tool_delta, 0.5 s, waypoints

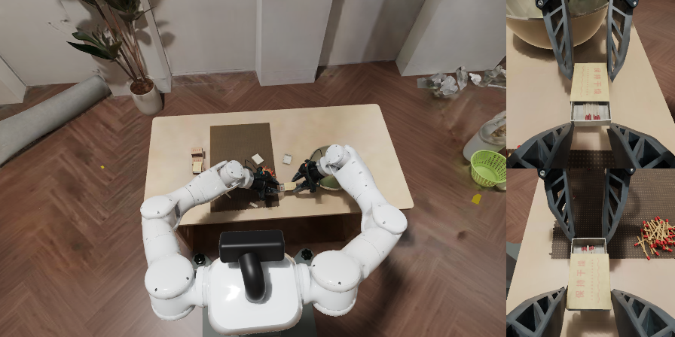R 168 1194 581, -61 79 -6, -6 3 100, 37. L 95 1197 574, 78 62 7, 8 0 -100, 29. Camera 1262, 0 87 49, 100 1 0

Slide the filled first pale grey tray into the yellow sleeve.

R500500500500500500498 L505501506500500500496
